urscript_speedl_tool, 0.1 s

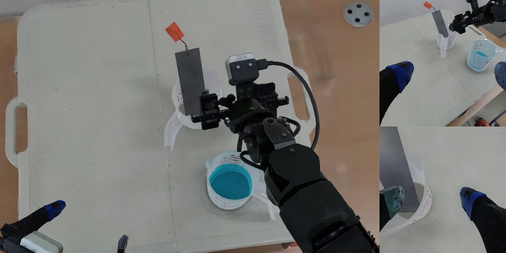R 63 838 402, -26 64 72, 96 11 25, 62. L -130 687 138, 47 28 84, 88 -6 -47, 93. Camera 913, 0 93 37, 100 0 0

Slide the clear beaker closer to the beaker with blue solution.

speedl(in_tool([0.000, 0.000, 0.000, -0.03, -0.02, 0.00]), a=5) # right
rq_move(97) # right
speedl(in_tool([0.000, 0.000, 0.000, 0.00, 0.00, 0.00]), a=5) # left
rq_move(0) # left
